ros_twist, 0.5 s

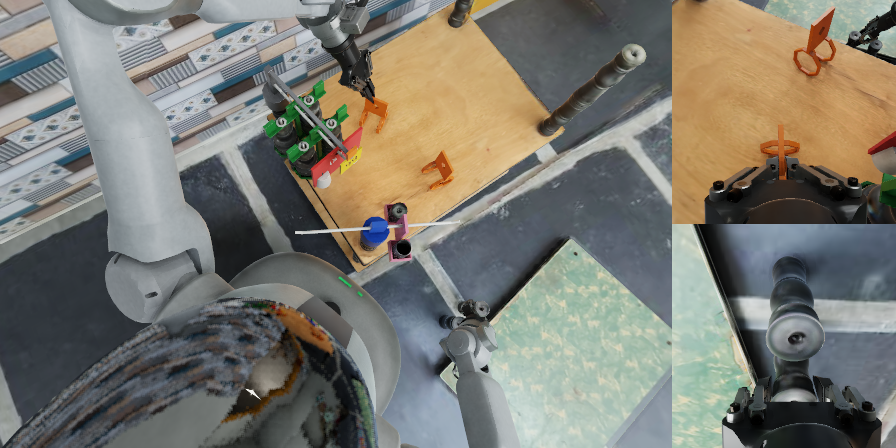R 402 -318 122, 48 -13 -87, 26 97 1, 47. L 539 259 471, 14 -48 -87, -96 -28 0, 6. Camera 128 8 1257, 16 14 -98, 67 -75 0

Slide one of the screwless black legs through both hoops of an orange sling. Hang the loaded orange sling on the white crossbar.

right_twist: {linear: {x: 0.004, y: 0.010, z: 0.063}, angular: {x: 0.06, y: 0.05, z: 0.02}}
right_gripper: {position: 0.001}
left_twist: {linear: {x: -0.007, y: -0.005, z: 0.065}, angular: {x: 0.00, y: 0.00, z: 0.00}}
left_gripper: {position: 0.000}
